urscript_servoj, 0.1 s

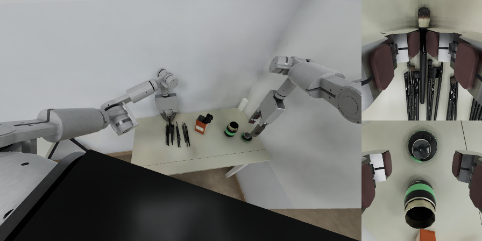R joints 3 103 59 20 -147 -76 -91, 646 -325 131, -1 0 -100, -100 -1 1, 101. L joints -136 -90 134 -59 -30 93 -59, 629 304 11, 2 0 -100, 36 -93 1, 22. Torso joints 342. Base. Head 18 53. Camera 59 19 833, 57 18 -80, 30 -96 -1
servoj([0.0509, 1.7954, 1.0231, 0.3568, -2.5578, -1.3249, -1.5797]) # right
rq_move(0) # right
servoj([-2.3742, -1.5676, 2.3395, -1.0225, -0.5233, 1.6289, -1.0295]) # left
rq_move(199) # left
set_torso([0.342])
set_base([0.000, 0.000, 0.0000])
set_head([0.3124, 0.9201])

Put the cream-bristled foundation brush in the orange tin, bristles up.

servoj([-2.3730, -1.5677, 2.3398, -1.0193, -0.5230, 1.6243, -1.0286]) # left
rq_move(201) # left
set_head([0.3110, 0.9193])
